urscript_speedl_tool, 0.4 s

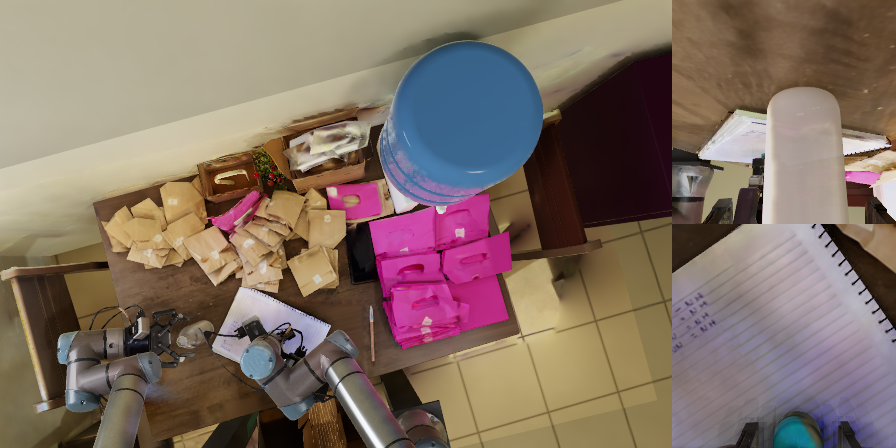R -181 1502 -215, 0 100 0, 87 0 50, 56. L -387 1447 -195, 94 34 5, -6 1 100, 88. Camera 1534, -1 100 7, 100 1 0

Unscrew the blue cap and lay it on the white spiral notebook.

speedl(in_tool([-0.001, 0.000, -0.163, 0.00, 0.00, 0.00]), a=5) # right
rq_move(94) # right
speedl(in_tool([-0.019, 0.000, -0.141, 0.00, 0.00, 0.00]), a=5) # left
rq_move(0) # left
